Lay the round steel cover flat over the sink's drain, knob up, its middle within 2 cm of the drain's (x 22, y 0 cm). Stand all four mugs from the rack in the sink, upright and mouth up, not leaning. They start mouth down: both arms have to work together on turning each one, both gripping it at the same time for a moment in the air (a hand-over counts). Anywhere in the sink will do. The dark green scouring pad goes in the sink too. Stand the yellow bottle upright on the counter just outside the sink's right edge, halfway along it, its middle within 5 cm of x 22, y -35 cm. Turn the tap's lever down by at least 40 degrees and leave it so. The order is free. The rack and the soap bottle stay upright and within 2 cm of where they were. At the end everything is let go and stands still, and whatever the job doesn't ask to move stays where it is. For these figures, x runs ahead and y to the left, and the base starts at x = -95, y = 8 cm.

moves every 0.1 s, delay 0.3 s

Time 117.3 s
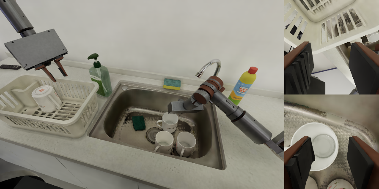C543 R548649374496586550600501507035e614608298 L420578352534592478561496579034e334537328 E515542

L464501514508493513500e496499495
L471499511506494510500e497499496
L479499507504496507500e498499497
L488499504503498504500e499499498
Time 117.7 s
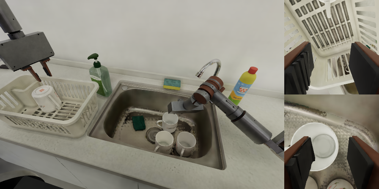C543 R548649374496586550600501507035e614608298 L400581359509599494552500585034e332536325 E515542

L496499502e500500500
hold
hold
hold
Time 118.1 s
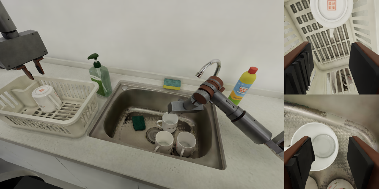C543 R548649374496586550600501507035e614608298 L392581362500600500548500588034e331536323 E515542

hold
L501518500e499507501
L505554500500500501500e494522502
L508578493e492533502
L506564488498501500500e492528500
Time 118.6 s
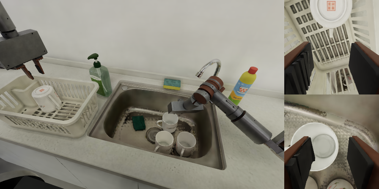C543 R548649374496586550600501507035e614608298 L392582362500600501548499588034e331537323 E515542

L502529492e496513499
L500506498
hold
hold
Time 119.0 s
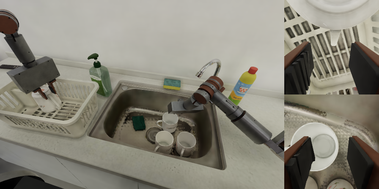C543 R548649374496586550600501507035e614608298 L394607360500600499548501588034e328546324 E515542

hold
L500506501
L500512502
L500509501
L499509501
L499512502
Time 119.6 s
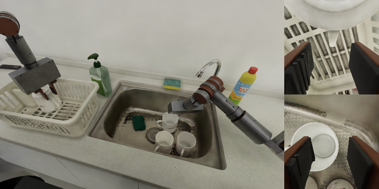C543 R548649374496586550600501507035e614608298 L395608360500600500548500588034e328547324 E515542

L500508501501500500466
L500503500501500500466
L500501500500500500486
L500500500500500500490
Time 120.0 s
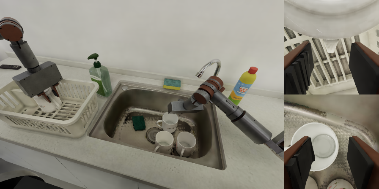C543 R548649374496586550600501507035e614608298 L395613361500600500548500588025e328549324 E515542

L500500500500500500490
L500500500500500500490
L500488500
L500476500
L501459501
L500447501
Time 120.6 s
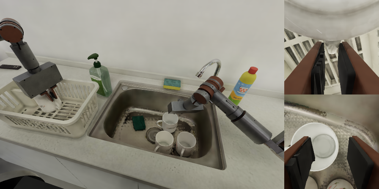C543 R548649374496586550600501507035e614608298 L394613360500600500548500588012e328548323 E515542

L501442502
L501442501
L501443501
L501443501
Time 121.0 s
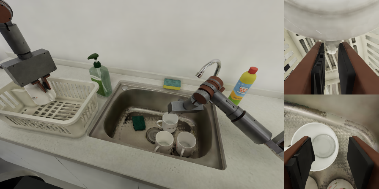C543 R548649374496586550600501507035e614608298 L394595360499600499548501588012e330541324 E515542

L501456501
L501469501
L500485500
L500496500
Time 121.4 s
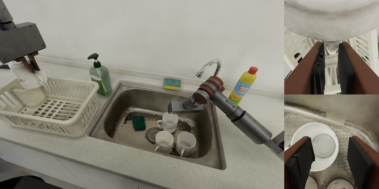C543 R548649374496586550600501507035e614608298 L394572361499600500548501588012e334530324 E515542

hold
hold
L505500500499501499490e501500501
L519502499499505495490e504501504
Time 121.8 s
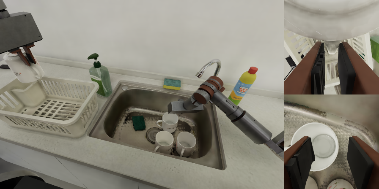C543 R548649374496586550600501507035e614608298 L394567361499600500548500588012e336526324 E515542

L538504497498509489490e506503508
L556504494496512484490e509505513
L570503489494514479490e513507517
L581498482493516475490e515510519
L587491476491515472490e517514522
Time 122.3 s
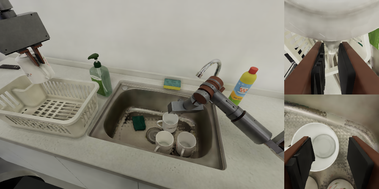C543 R548649374496586550600501507035e614608298 L407567360512599498556495583012e338527326 E515542

L589482472488513469490e518518524
L586472471485511466490e518523524
L579461474483507466490e517527523
L568454482481503467490e516531521
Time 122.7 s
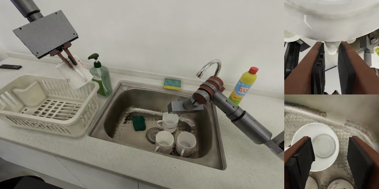C543 R548649374496586550600501507035e614608298 L443563353549585482567477570012e344532334 E515542

L555450492479499468490e514534518
L542451504478496472490e512535515
L531456515479494476490e511533512
L521464523480493480490e508531508
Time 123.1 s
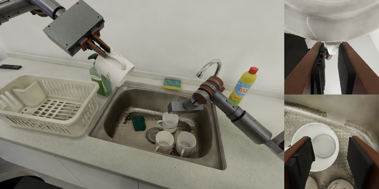C543 R548649374496586550600501507035e614608298 L476545345581543461556461574012e350543343 E515542

L512474525483493485490e505526505
L507483521487494489490e503520503
L503491513492497494490e502512501
L501497505497499498490e501505501
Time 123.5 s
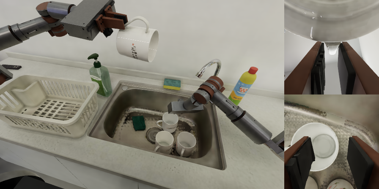C543 R548649374496586550600501507035e614608298 L488527352593501463535469588012e354556348 E515542

hold
hold
hold
hold
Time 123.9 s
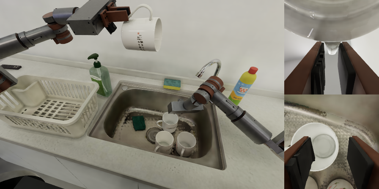C543 R548649374496586550600501507035e614608298 L489524357594490468529476593012e355561349 E515542

R494494501501500503500e499500500
R478476502504502511500e498501500
R459450503509504523500e497503499
R448424502512504533500e497505498
R448403497513504539500e496506497
R455386489513505543500e495507497
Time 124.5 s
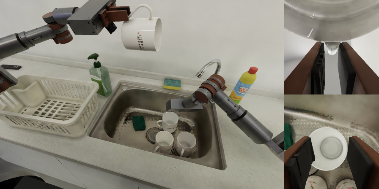C543 R542641374487583554599513505035e613608298 L489524357594490468529476593012e355561349 E515542

R467376480513503546500e495507497
R482376472512501545500e497507497
R497387465510500540500e497506497
R506404463509498533500e497505498
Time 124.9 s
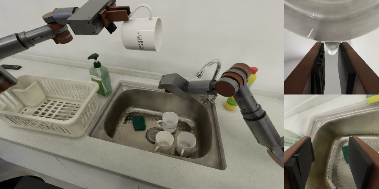C543 R521597371448551569574567506035e612611297 L489524357594490468529476593012e355561349 E515542

R509429468507497525500e498504498
R508460480504498515500e499503498
R504486493502500505500e500502499
R501498499
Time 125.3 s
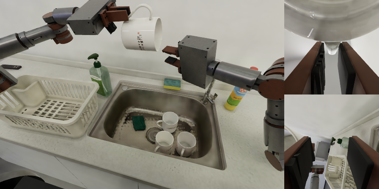C543 R519552357431506572527595517035e611613296 L489524357594490468529476593012e355561349 E515542

hold
hold
hold
R486503507e488500500
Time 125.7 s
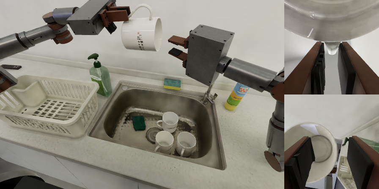C543 R521545354430498571518596520035e610613296 L489524357594490468529476593012e355561349 E515542

R460508516499501500500e466500499
R452510514499501499500e461499498
R473505504e479499499
R494500500
hold
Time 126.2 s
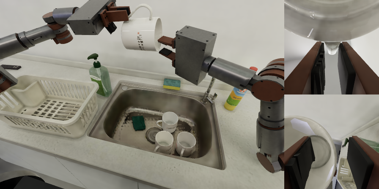C543 R511547358431499572518597519035e603614296 L489524357594490468529476593012e355561349 E515542

hold
hold
R500500500500500500465
R500500500500500500465
R500501500500500500485
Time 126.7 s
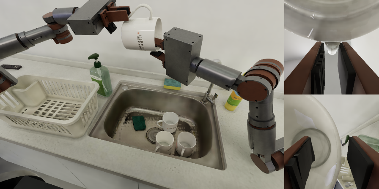C543 R506548358431499572519596519035e598613295 L489524357594490468529476593012e355561349 E515542

R500500500501500499488
R500500500501500499488
R500499500501500499488
hold
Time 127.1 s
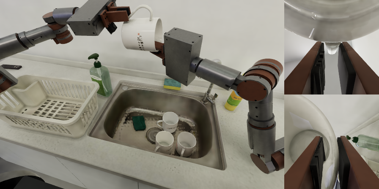C543 R507548358431500572518597517013e598613295 L489524357594490468529473592012e355561349 E515542

hold
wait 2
L500500500500500500523
L500500500500500500523
R500500499498500502491 L500500501503499499510
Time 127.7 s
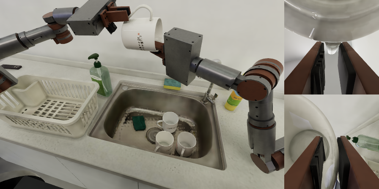C543 R507548358431500572518597517012e598613295 L489524357594490468529474592012e355561349 E515542

R500501500499500502491
R500500501499500501491
hold
L495493501
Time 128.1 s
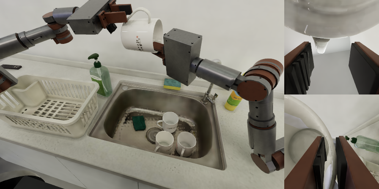C543 R507548358431499572520596520010e599613295 L489524357594490468529476593034e355561349 E515542

L490485502
L488482503
L489482503
L494489502
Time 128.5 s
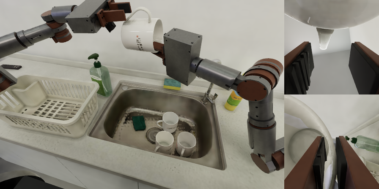C543 R507549359431500572520596519010e599613295 L487521357594489468529476593034e354560349 E515542

L498497500
hold
hold
hold
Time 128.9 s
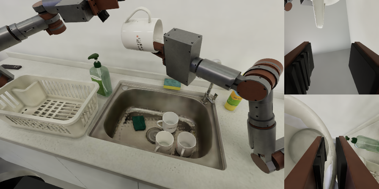C543 R507549359431500572520596519010e599613295 L484516358594489468528475593034e353557348 E515542

hold
R497506502500500498491e500501499
R490523508499499492491e498501499
R481545515497499485491e494500499
R473566519496498478491e491500499
R469585517495496472491e488499498
R470601513495494468491e487499498
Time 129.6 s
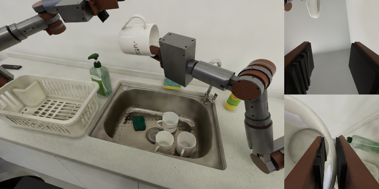C543 R504556361431507572528594518010e598613295 L484516358594489468528475593034e353557348 E515542

R475613508495492464491e486499497
R483617501495489462491e485498497
R493618494494487462491e485498497
R504612488494486463491e486498497
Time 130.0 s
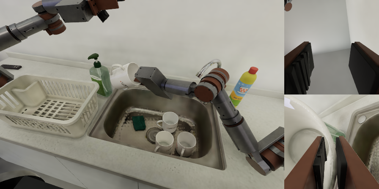C543 R492595367437541565565574517010e593613294 L484516358594489468528475593034e353557348 E515542

R514601485495486466491e487498497
R520586484495487470491e489499498
R522568486495488475491e491498498
R519548489496491481491e493498499
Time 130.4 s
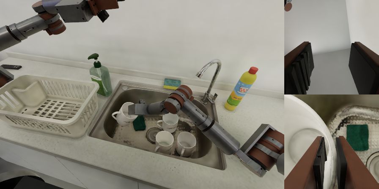C543 R492644364458575551591530530010e587613293 L484516358594489468528475593034e353557348 E515542

R512527493498495489491e496499499
R504509497500498497491e499500500
hold
hold
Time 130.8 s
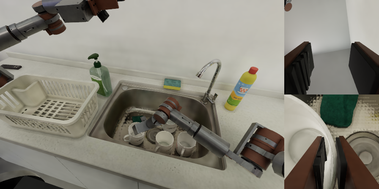C543 R500670359479588541590502543010e584612292 L484516358594489468528475593034e353557348 E515542

hold
hold
R500500500500499499522
R500500500500500500522
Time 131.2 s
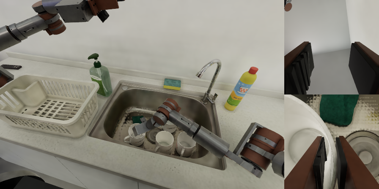C543 R500670359479588542590500544010e584612292 L484516358594489468528475593034e353557348 E515542

R500500500500500500510
hold
hold
hold
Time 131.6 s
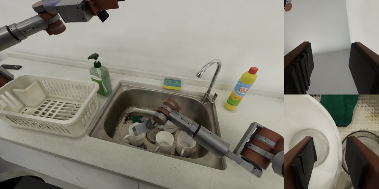C543 R500670359479588542590500544030e584612292 L484516358594489468528475593034e353557348 E515542

R500490500
R500478500
R499462501500500500540
R499452501500500500540
R499459502501500501521
R499472502
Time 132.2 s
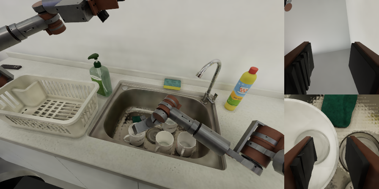C543 R500664358479589541589500545041e584610293 L484516358594489468528475593034e353557348 E515542

R500487501e502488507
R500496501e502492505
hold
hold
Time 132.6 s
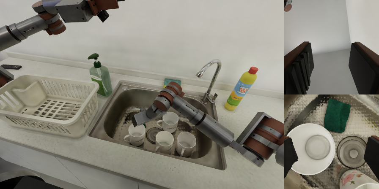C543 R500650359479588542589501545071e584604297 L484516358594489468528475593034e353557348 E515542

hold
R503496502501501500500e503497502
R513487507503503500500e514493507
R526475513507505501500e529487512
R538466515510506502500e543481516
